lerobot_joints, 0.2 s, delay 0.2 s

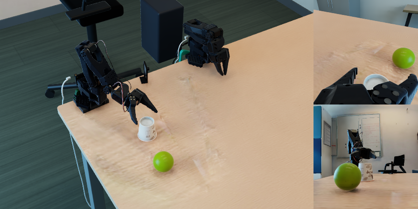R joints -24 -22 80 -42 -85, 220 94 84, 87 40 -29, 42 -90 4, 75. Camera 1017 -431 998, -61 42 -68, 56 83 0
{"j1.pos": -24.5, "j2.pos": -21.6, "j3.pos": 79.7, "j4.pos": -42.0, "j5.pos": -85.0, "grip.pos": 65}

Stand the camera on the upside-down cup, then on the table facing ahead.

{"j1.pos": -33.2, "j2.pos": -54.9, "j3.pos": 80.6, "j4.pos": -0.1, "j5.pos": -75.4, "grip.pos": 61}
